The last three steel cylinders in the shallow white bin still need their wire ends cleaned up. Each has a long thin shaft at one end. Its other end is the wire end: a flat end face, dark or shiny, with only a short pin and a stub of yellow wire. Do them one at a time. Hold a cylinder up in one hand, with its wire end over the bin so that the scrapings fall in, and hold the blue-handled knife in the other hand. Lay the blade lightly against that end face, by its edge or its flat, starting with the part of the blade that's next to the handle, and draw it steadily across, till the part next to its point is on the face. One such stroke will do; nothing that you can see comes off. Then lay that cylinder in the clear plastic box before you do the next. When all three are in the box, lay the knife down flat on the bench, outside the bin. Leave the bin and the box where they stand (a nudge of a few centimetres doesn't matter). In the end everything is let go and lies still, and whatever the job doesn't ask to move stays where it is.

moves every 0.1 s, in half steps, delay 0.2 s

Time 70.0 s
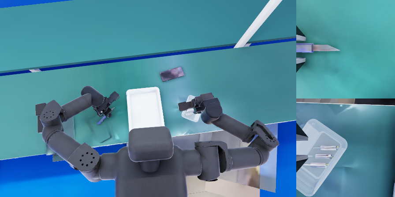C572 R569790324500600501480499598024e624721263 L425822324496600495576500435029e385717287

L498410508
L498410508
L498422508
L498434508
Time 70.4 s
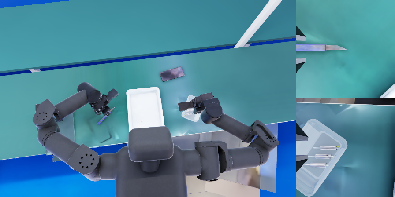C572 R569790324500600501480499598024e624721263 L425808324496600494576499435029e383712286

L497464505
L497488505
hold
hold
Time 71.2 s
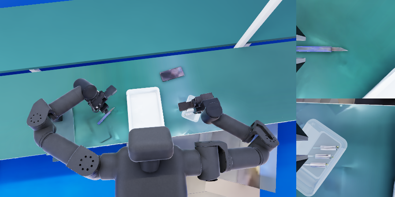C572 R569790324500600501480499598024e624721263 L425798325496600495576500435029e381707285

hold
hold
hold
hold
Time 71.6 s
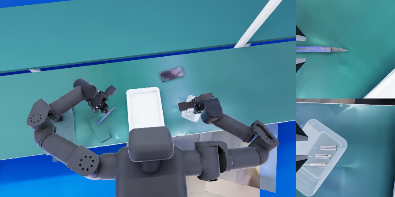C572 R569790324500600501480499598024e624721263 L425798325496600495576500435029e381707285

hold
hold
hold
hold
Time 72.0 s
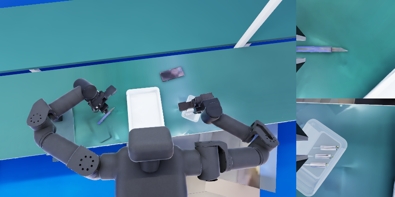C572 R569790324500600501480499598024e624721263 L425798325496600495576500435029e381707285

done
